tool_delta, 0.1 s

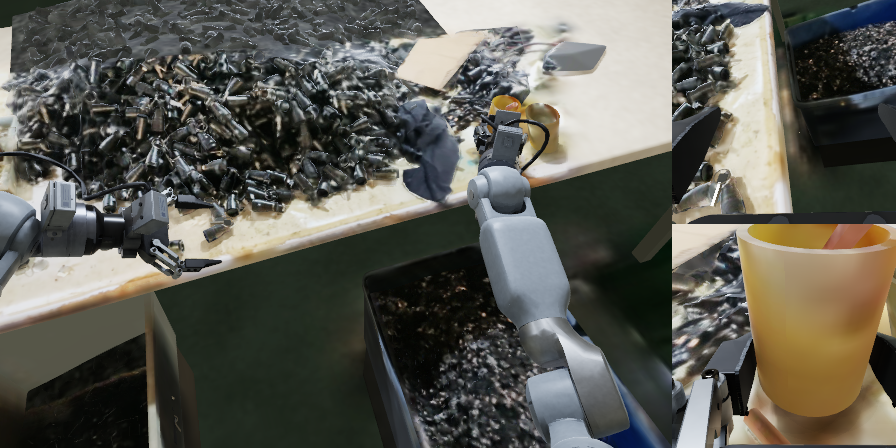R 366 723 835, 28 27 92, 96 -3 -28, 62. L -190 624 461, 82 47 32, 23 23 -95, 98. Camera 768, 0 79 61, 100 0 0

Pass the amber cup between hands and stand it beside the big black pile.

R521497493500501501460 L500500500500500500501
